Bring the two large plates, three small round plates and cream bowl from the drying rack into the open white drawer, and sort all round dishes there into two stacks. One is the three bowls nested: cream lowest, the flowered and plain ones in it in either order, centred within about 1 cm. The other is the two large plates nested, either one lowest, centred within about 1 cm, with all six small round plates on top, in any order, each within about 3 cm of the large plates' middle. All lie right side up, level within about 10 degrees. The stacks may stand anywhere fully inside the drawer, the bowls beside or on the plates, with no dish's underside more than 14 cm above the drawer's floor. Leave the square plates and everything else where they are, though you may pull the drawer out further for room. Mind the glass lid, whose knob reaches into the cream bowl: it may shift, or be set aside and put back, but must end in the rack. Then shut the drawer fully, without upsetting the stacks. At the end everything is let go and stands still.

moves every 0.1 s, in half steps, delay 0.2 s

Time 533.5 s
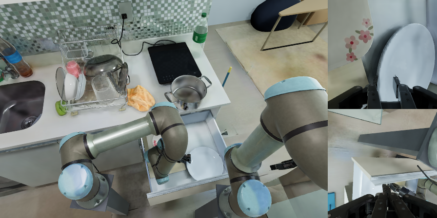C557 R636729314446584503419450468000 L550826350557581490582442498030

L496502500
L496502500
L486482502
L472464506
L461434507502496504500
L460422505501494506500
L459398502503488512506
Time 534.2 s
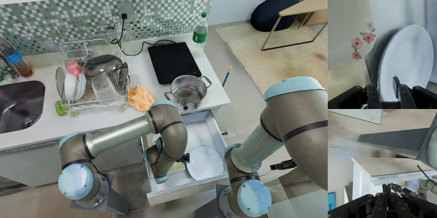C557 R636729314446584503419450468000 L546822351557582490582443499030

L460388499502484514506
L456378496504478518509
L456378496502476519500
L453378498501474517507
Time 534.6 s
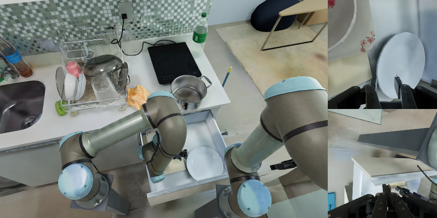C557 R636729314446584503419450468000 L539804351551586496586449504036

L452378500499474516500
L445382501498470514506
L444382502498468514500
L439386502497464512500
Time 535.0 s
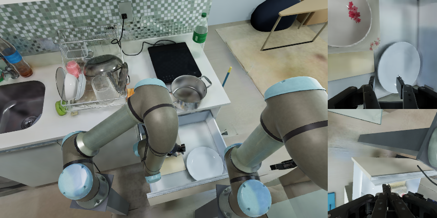C557 R636729314446584503419450468000 L530782351541591503589459519043

L437386503496462511500
L433390503495460509500
L429394504494458507500
L430402506492458506500
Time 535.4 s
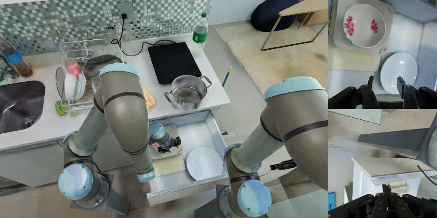C557 R636729314446584503419450468000 L517759351532594511584467542046

L429406509491456504500
L429410509493456503500
L429412509493456503500
L428416507492456502500
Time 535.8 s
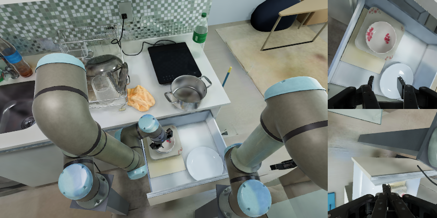C557 R636729314446584503419450468000 L506743352526596513573471562046

L429416509492456502500
L431414508494456501500
L431412508493456503500
L431412508492456502500
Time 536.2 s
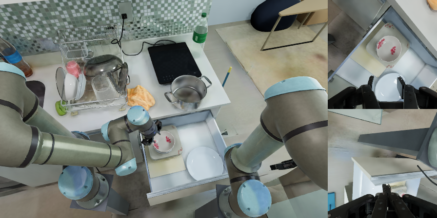C557 R636729314446584503419450468000 L492726354520597515550476583046

L431412508492456502500
L431414508492456502500
L431412508493456503500
L431414508493456503500
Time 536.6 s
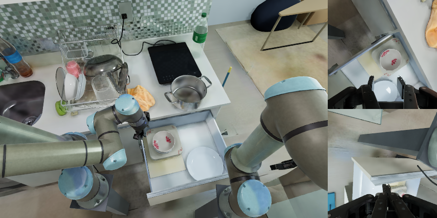C557 R636729314446584503419450468000 L479710355514598515526481595046

L431414508493456503500
L431414508492456502500
L431412508492456502500
L431412508492456502500
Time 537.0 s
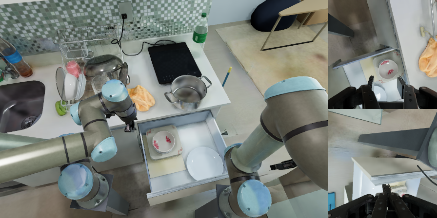C557 R636729314446584503419450468000 L468697356509599514502486599046

L431414508492456502500
L430414506492456502500
L430414506493456503500
L430412506493456503500
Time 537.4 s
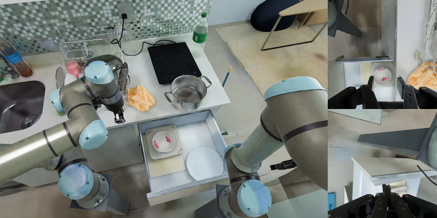C557 R636729314446584503419450468000 L456681358504599511475491596046

L431412508493456503500
L431414508492458502500
L433418507492458502500
L445434506494466501500
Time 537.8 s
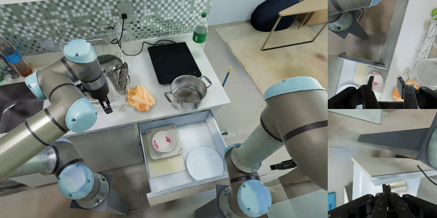C557 R636729314446584503419450468000 L443665359500600507450494586046

L458448504495472503500
L478472501496486502500
L491488500498494501500
hold
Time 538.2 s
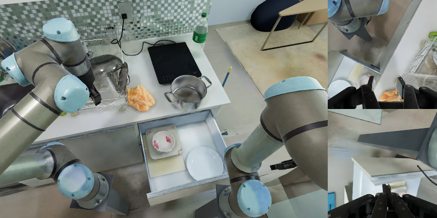C557 R636729314446584503419450468000 L434653360498600503433496574046

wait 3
L501504511500496500500
L501512539501484497500
L496528581504470494500
L482544621507454490500
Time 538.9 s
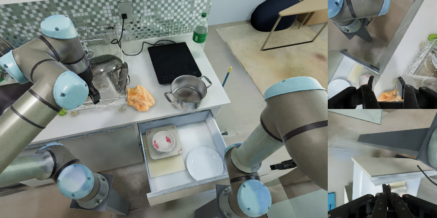C557 R636729314446584503419450468000 L433653362498600503430497572046

L458562650508444489500
L428578666509436487500
L397592667510434489500
L369600654512434488500
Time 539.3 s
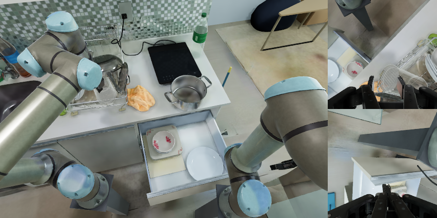C557 R636729314446584503419450468000 L427663387503600508411499545046

L353600630511438490500
L355594601509446491500
L378576570508458494500
L418550538505474496500
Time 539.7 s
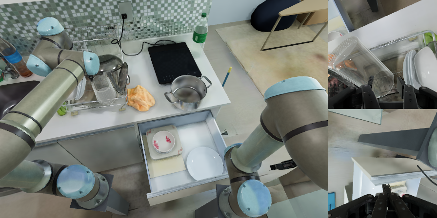C557 R636729314446584503419450468000 L406679410505599516401503512046

L463522515502488499500
L490506502
hold
hold
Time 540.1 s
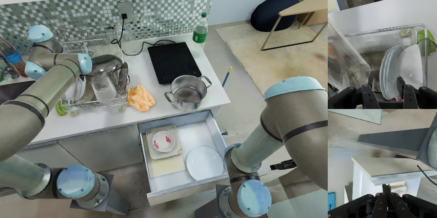C557 R636729314446584503419450468000 L392687417504598519400505497046

hold
L500512504501502497500
L499524507
L500534509502502495500
L500530504500502496500
L502530504
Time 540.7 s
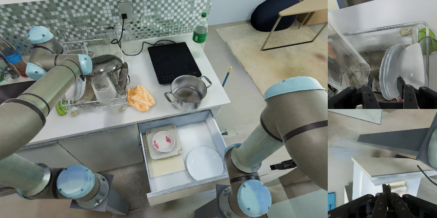C557 R636729314446584503419450468000 L392689418505598520400506497046

L503532505
L503536505
L503536505
L502524504
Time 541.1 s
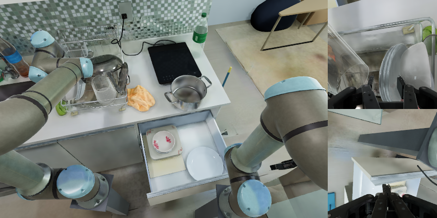C557 R636729314446584503419450468000 L392695420507598520400508498046

L502524504
L504526505
L504522503499500498460
L503510501499500498460
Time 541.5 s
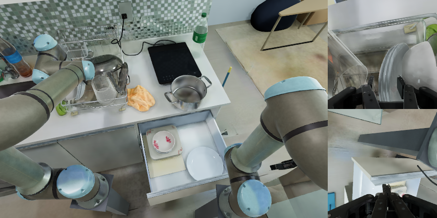C557 R636729314446584503419450468000 L393699420507598520400508498046

L500502500500500500460
L500502500500500500471
L499500498500500500479
L502502499500500500479
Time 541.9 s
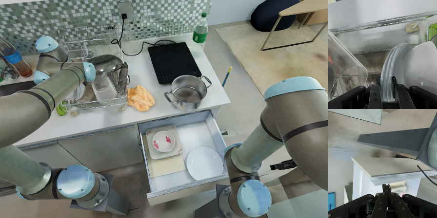C557 R636729314446584503419450468000 L393701421508598520400508498021

L502502499500500500479
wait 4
L509480500
L516458501
L523436502
L526432503500500500485
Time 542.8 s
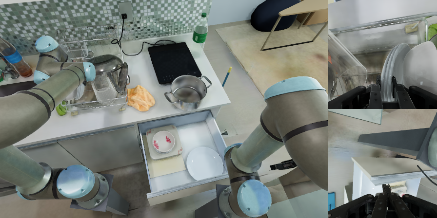C557 R636729314446584503419450468000 L393699420507598520400508498018

L531428505500500500486
L536426505500500500486
L532412489500500500486
L528396474
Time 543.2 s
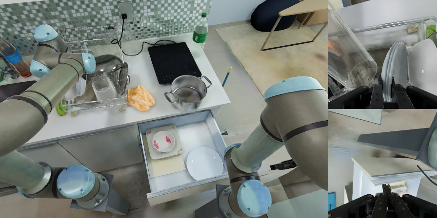C557 R636729314446584503419450468000 L398687421507598519400508498014

L518386449497502508490
L513388439494504516490
L508394423489506525490
L506398418489506527490
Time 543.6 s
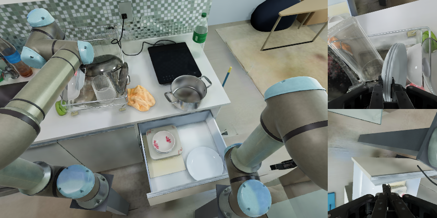C557 R636729314446584503419450468000 L403667413504598517400504499014

L503400412488506530490
L503400412488506530490
L504400414488506530490
L505402416488506530490
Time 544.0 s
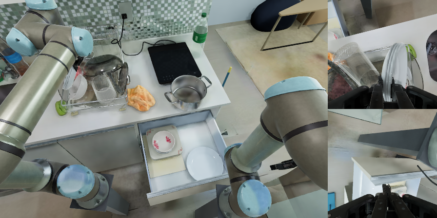C557 R636729314446584503419450468000 L403651400488599510401488502014

L504420432489506525490
L501436446491504519490
L501468473496502511490
L501484488
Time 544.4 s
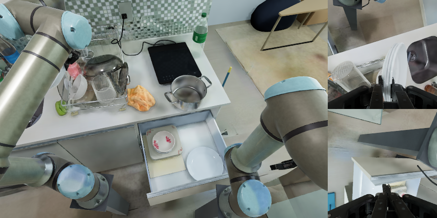C557 R636729314446584503419450468000 L404635386472596504404471508014

hold
hold
hold
hold
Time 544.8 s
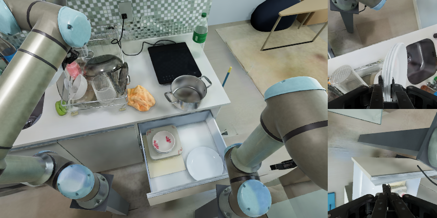C557 R636729314446584503419450468000 L404632383468595503406468508013

L507504506502504499490
L533514518501516497490
L569528534501536497490
L612540545501554497490
L646552549503570496490
L679562542505584496490
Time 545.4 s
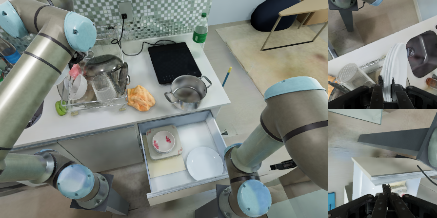C557 R636729314446584503419450468000 L412634387470595508407469521013

L705570528505596496490
L726574507505604497490
L737574482508608498490
L737576455511610499490
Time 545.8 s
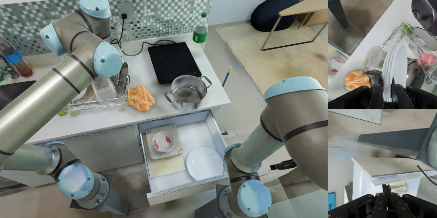C557 R636729314446584503419450468000 L445646394481595524430470565013

L728572426513608499490
L714568405513606500490
L691562389513600500490
L664556384513592500490
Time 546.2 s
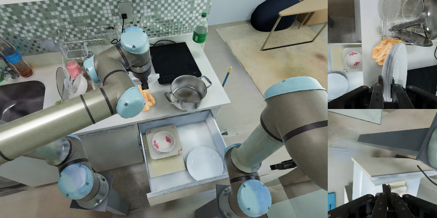C557 R636729314446584503419450468000 L492660383506593537494464593013

L632548385513580499490
L604540396512566497490
L572530418510548498490
L544518448506530499490
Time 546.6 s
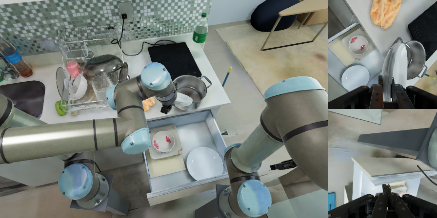C557 R636729314446584503419450468000 L516669365524590536537457582013

L518506478502512499490
L505502496
hold
hold
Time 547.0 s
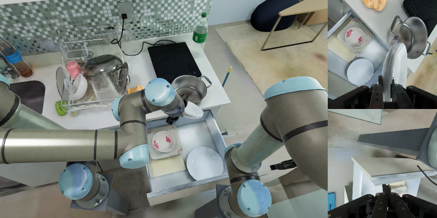C557 R636729314446584503419450468000 L524672356531589534551454573013

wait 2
L504502500500502500490
L520512500500506500490
L542526500499510503490
L566542500498514501490
L586558500496520502490
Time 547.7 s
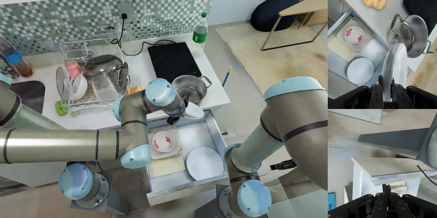C557 R636729314446584503419450468000 L526673356532589533552454572013

L602576501496524502490
L612596503496528502490
L619614504497532499490
L619634504497536499490
